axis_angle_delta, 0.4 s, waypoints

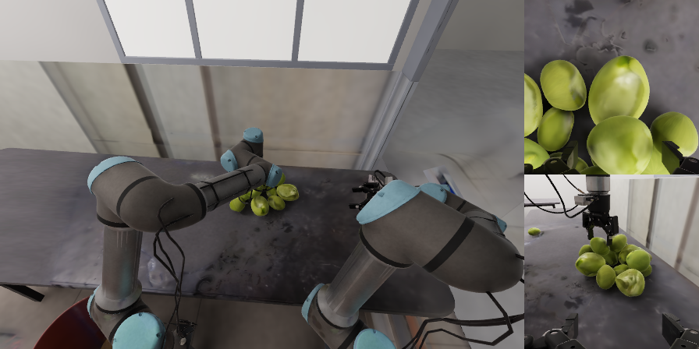R 531 -352 191, 29 83 -47, 95 -32 1, 87. L 619 56 117, 0 0 -100, -55 84 0, 88. Camera -102 -17 949, 70 4 -71, 6 -100 1

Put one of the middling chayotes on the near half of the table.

right position: 0.0 0.0 0.0
left position: 0.0 0.0 -3.1; rotation: 0.16 0.68 0.72 0.1
